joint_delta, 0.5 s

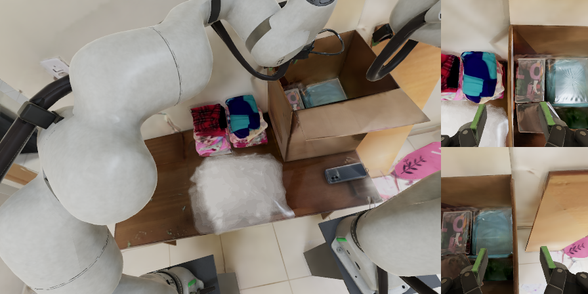R joints 15 -19 -45 -144 5 160 -28, 497 -568 477, 53 -4 -84, -10 -99 -1, 73. L joints -22 28 -35 -90 47 126 -71, 532 -241 480, 48 -4 -87, -5 -100 2, 72. Camera -8 2 1003, 51 4 -86, -24 -95 -18

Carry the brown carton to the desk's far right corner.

R491497510500467489532499 L500502497511493486523501
